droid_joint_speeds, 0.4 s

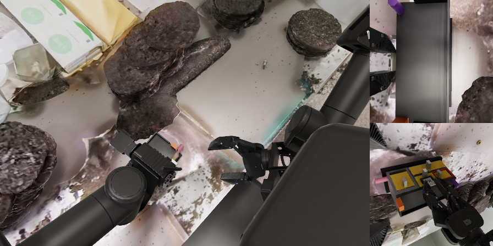R joints -54 -63 132 -136 -5 31 -47, 227 -83 165, 65 57 -50, 70 -20 69, 108. L joints -80 30 -118 -114 155 -7 65, 299 47 123, 1 0 -100, 9 -100 0, 31. Camera 178 68 946, 22 -23 -95, -72 -69 0

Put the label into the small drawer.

[0.00, 0.00, 0.00, 0.00, 0.00, 0.00, 0.00, 0.00, 0.00, 0.00, 0.00, 0.00, 0.00, 0.00, 0.00, 0.57]
